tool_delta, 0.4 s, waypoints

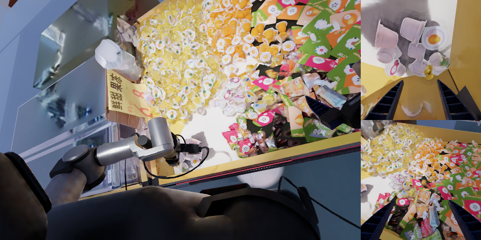R 110 490 193, -44 57 69, 85 1 53, 102. L -440 757 93, -31 94 -10, 7 -9 -99, 62. Camera 853, -47 84 29, 87 49 0

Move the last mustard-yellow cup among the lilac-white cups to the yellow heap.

L478514504495488481501
